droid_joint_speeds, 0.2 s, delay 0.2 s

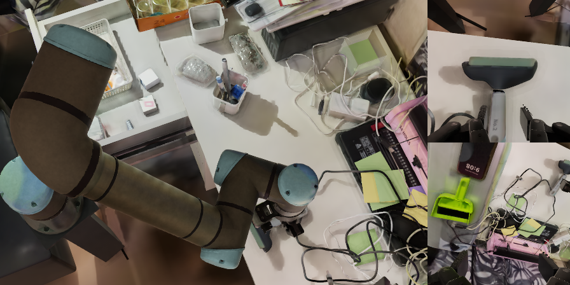R joints 44 -126 110 -95 -70 -41, 378 -368 433, 47 1 -88, 0 100 1, 88. L joints 32 -71 110 -130 -90 -44, 400 -87 67, 0 0 -100, 24 97 0, 45. Camera 115 -175 1371, 21 24 -95, 76 -65 0

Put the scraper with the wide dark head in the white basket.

[0.00, 0.00, 0.00, 0.00, 0.00, 0.00, 0.00, -0.03, 0.15, 0.08, -0.26, -0.03, 0.23, 0.49]
